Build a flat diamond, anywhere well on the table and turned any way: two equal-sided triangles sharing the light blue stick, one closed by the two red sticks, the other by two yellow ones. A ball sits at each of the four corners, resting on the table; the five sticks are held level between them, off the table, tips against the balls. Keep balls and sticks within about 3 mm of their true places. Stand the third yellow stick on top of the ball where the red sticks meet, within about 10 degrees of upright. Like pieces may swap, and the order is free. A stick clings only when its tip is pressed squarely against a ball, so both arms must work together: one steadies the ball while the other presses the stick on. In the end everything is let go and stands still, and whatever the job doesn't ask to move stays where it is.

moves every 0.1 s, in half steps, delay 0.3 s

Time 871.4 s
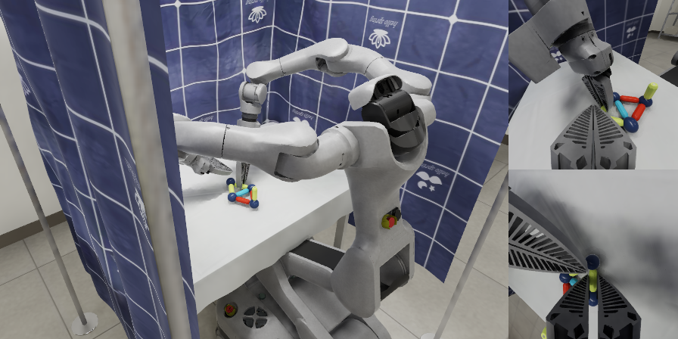C534 R487715543487595472540531586018e571610568 L478702548567563538536517408000e452601457

L503520500
L501524498
L498522499
L497516500
L498512499
R500500500500500503490 L498506499
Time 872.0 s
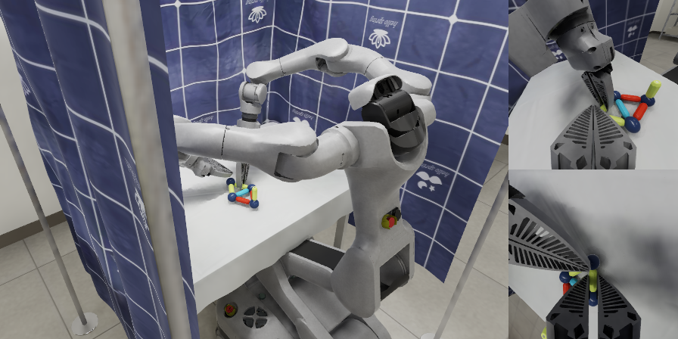C534 R487715543487595472540531586017e571610568 L478705548567563539537517409000e452603458

R500498500503500505490
R499496502503500505490
R497494503503500505490
R497496503
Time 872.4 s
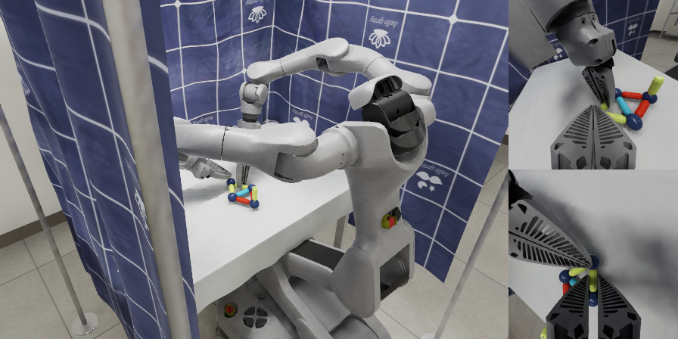C534 R488715542486595472540531586017e573610569 L478707548567563539537517409000e452605458

R496496502
R496498502 L498492496
R496498502 L494482495
R496498502 L482466490
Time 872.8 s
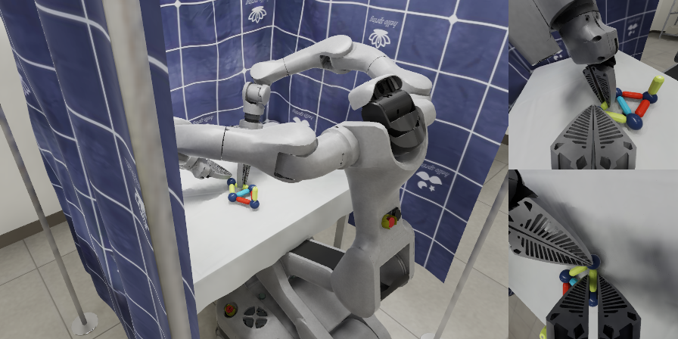C534 R488714542484595473539531587017e575609570 L478707548567563539536518409000e452604458

L476460488
L476464491
L479470493
L485480496
